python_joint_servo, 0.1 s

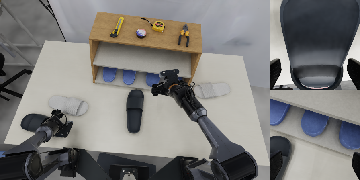R joints 18 88 -62 -9 36 16, 359 -140 192, 56 15 -82, 25 -97 -1, 99. L joints 11 76 -13 61 33 64, 143 433 41, 12 51 -85, -98 22 0, 98. Camera 2 -4 893, 42 1 -91, 8 -100 3
right.servo_j([0.306, 1.528, -1.082, -0.150, 0.627, 0.281])
right.gripper.move(0.099)
left.servo_j([0.184, 1.327, -0.234, 1.058, 0.578, 1.117])
left.gripper.move(0.098)

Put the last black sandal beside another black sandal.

left.servo_j([0.191, 1.415, -0.202, 1.207, 0.522, 0.933])
left.gripper.move(0.099)
